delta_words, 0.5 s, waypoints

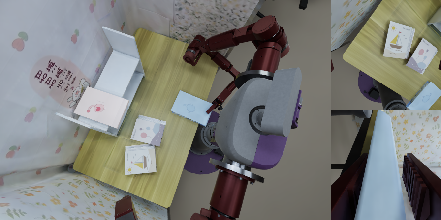R 260 1032 227, -69 -1 -72, 0 -100 1, 25. L -113 621 -200, -24 96 12, -30 -19 93, 92. Camera 1043, 0 97 23, 100 0 0

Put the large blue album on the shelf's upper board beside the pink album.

R left 2 up 22 away 1 close 25 L right 2 down 1 tipaway 0
